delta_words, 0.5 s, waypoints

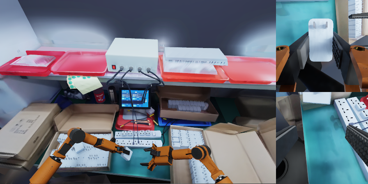R 27 796 303, -69 69 21, 27 -2 96, 71. L -77 789 326, 69 72 2, 70 -67 -24, 30. Base. Camera 961, 0 68 73, 100 0 0

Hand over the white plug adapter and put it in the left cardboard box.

R right 167 down 14 away 87 tipnear 1 ccw 13 tipright 27 open 1 L left 172 up 2 away 51 tipaway 10 cw 1 tipleft 26 close 11 B500500500
